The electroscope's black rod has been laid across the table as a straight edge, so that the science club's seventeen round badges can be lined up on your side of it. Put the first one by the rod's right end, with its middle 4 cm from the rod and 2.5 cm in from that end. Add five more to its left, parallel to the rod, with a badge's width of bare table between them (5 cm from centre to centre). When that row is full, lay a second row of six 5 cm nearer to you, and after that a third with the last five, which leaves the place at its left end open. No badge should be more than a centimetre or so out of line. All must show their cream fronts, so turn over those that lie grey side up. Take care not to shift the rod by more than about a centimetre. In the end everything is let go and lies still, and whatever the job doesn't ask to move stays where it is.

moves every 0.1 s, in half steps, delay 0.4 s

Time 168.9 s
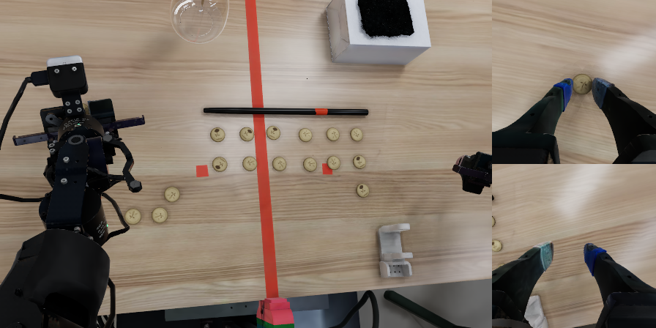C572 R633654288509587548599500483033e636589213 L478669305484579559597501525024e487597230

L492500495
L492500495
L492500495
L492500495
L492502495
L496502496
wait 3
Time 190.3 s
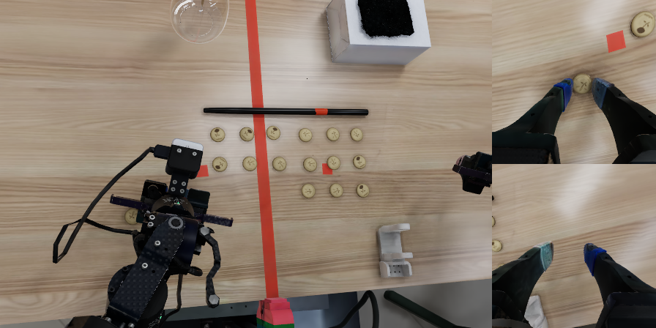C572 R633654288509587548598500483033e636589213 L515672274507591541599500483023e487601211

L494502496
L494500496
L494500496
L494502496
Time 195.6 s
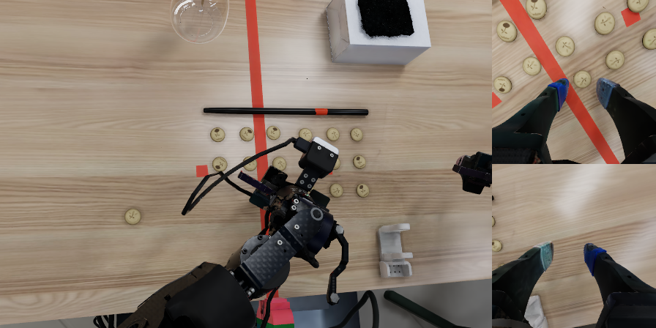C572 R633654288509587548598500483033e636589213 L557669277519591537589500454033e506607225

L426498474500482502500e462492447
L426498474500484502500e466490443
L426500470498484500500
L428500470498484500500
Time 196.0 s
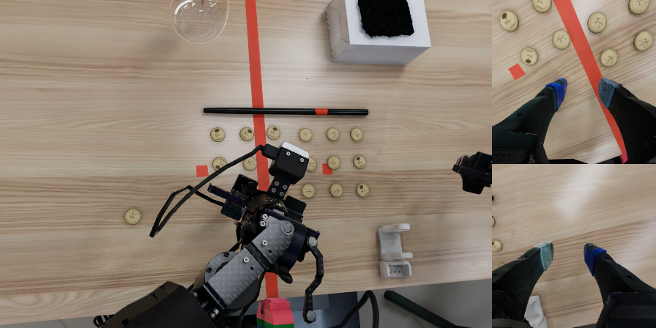C572 R633654288509587548598500483033e636589213 L545667273514591538593500464037e498605220

L426498472500482502500
L426498472500482502506
L426498472500484502506
L426500472498484502505e480478452
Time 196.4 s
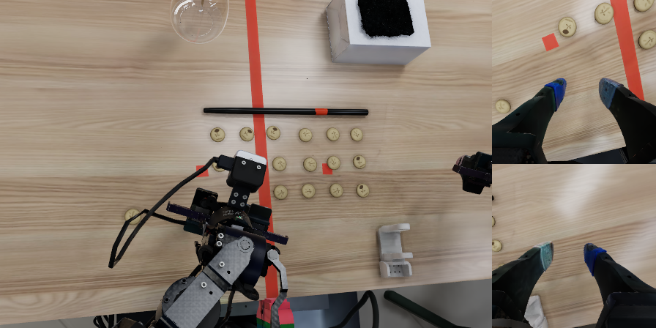C572 R633654288509587548598500483033e636589213 L531666269510591540597500476039e491603211

L430500472498484502500e486480455
L458502479498488502500
L465506481498492500500
L465504489500492498500
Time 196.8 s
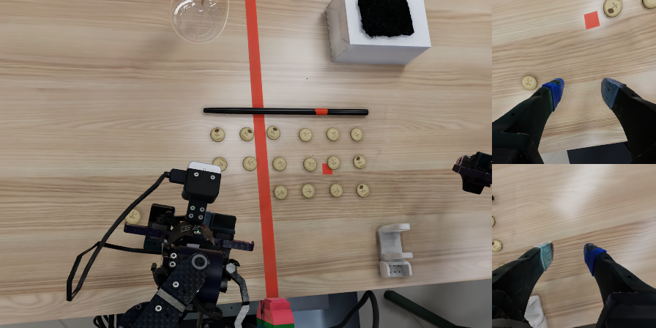C572 R633654288509587548598500483033e636589213 L518665265505591541599500488044e485598204

L460504493500492502500
L469510491500494502500
L476510496500494500500
L478510496
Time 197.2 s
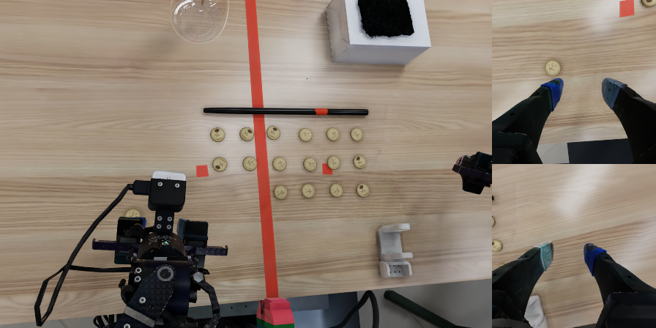C572 R633654288509587548598500483033e636589213 L509665262501591541600500497046e483596198

L484506499
L488508501500498502500e509506493
L490512503e512508495
L494514502500496498500
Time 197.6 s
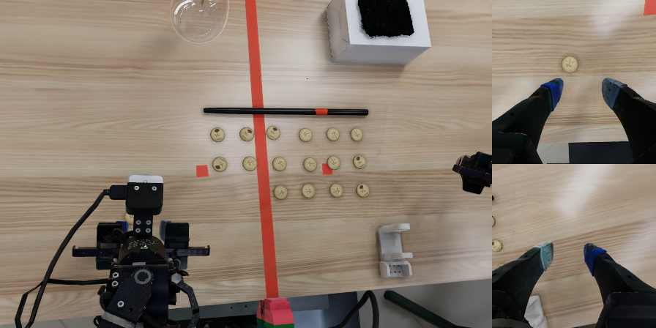C572 R633654288509587548598500483033e636589213 L503666261499591540600500501046e482594197

L502512502
L502512506
L505508506
L505502506
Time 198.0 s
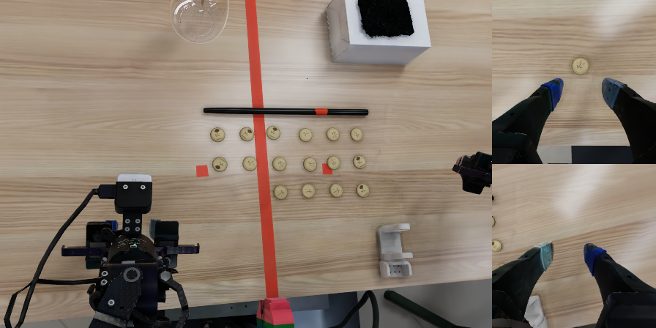C572 R633654288509587548598500483033e636589213 L500667261497592540600502503046e482595196

L507500507
L507500507
L505500506
L506500504
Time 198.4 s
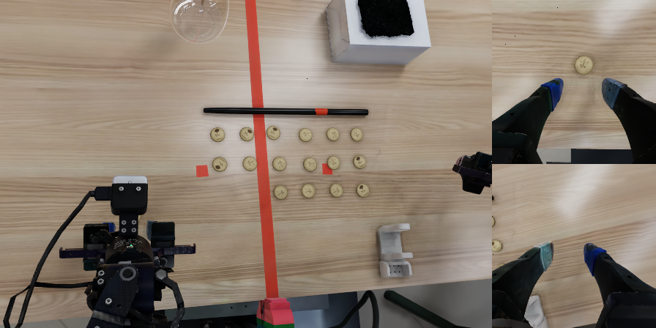C572 R633654288509587548598500483033e636589213 L499669261497592539600502504046e483595196

L506500504
L506500504
L506500504
L506500504
L506500504
L504500502
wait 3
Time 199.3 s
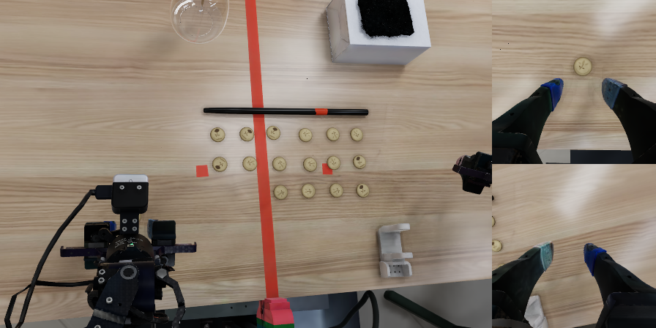C572 R633654288509587548598500483033e636589213 L499669261497592540600501504046e483596196

L502510506
L501520510
L503522514
L503520514
L501516512502500500496
L501512510
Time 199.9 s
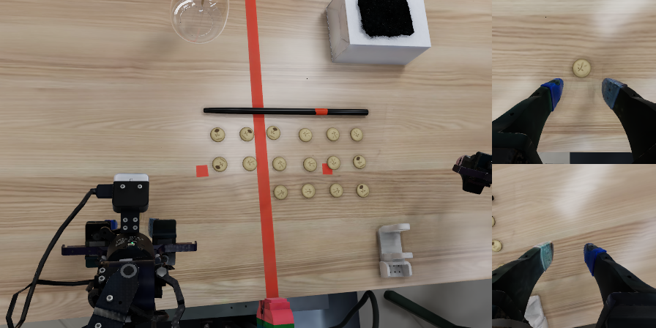C572 R633654288509587548598500483033e636589213 L500670262498592540600501504046e484596197

L500506504500500500468
L500506496498500502470
L500506494496500502482
L498504494496500502490
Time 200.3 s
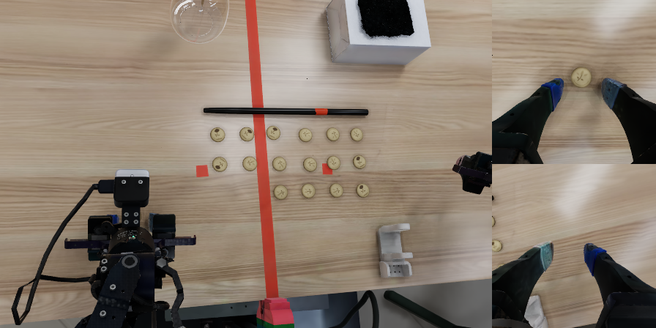C572 R633654288509587548598500483033e636589213 L500673265498591541600500504044e486598199

L501484490496500500490
L501464490496500500490
L496468496
L488488497
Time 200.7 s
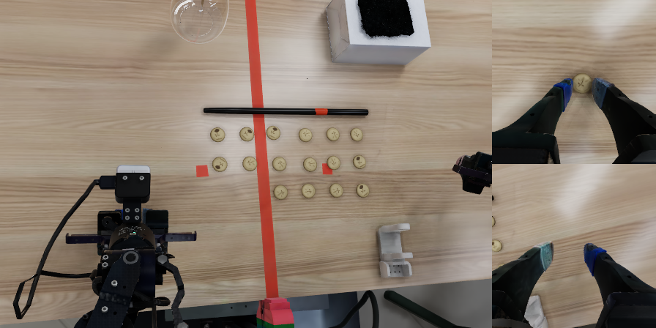C572 R633654288509587548598500483033e636589213 L500673266498591542600501503024e486599200

L493500493
L494500496
L494500496
L494500498
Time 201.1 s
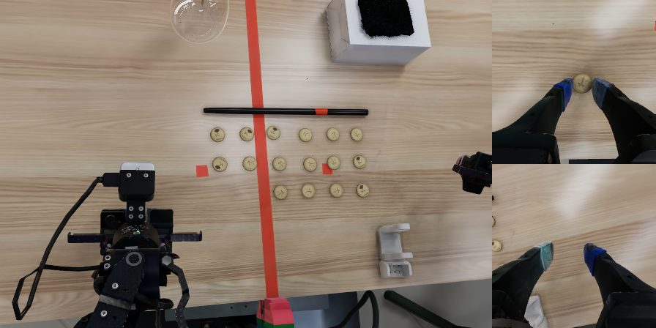C572 R633654288509587548598500483033e636589213 L501669265499591541600500503024e484597199

L494500498
L494500498
L494500498
L494500498
L494500498
L496500498
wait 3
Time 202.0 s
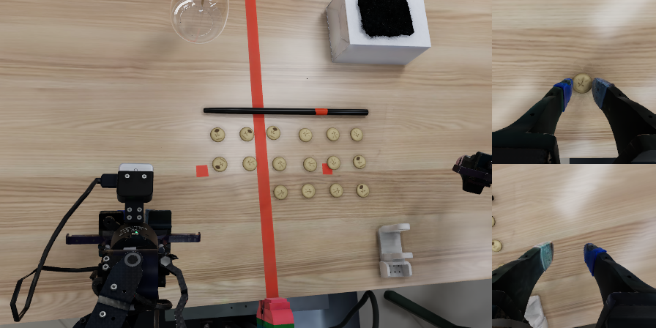C572 R633654288509587548598500483033e636589213 L501669265499591541600500503024e484597199

L512496501500502500490
L526492504500506500490
L545492512502512500490
L559492515502516498490
L575492520502518496490
L578492522502520498490
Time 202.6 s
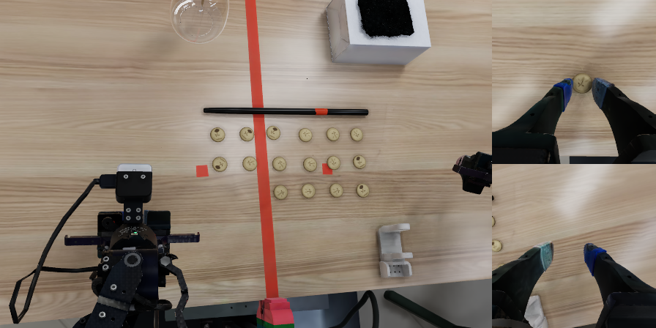C572 R633654288509587548598500483033e636589213 L501669264498592540600501503024e484597199

L582492523502520498490
L582492525504520496490
L582492525504520496490
L582494523502520496490
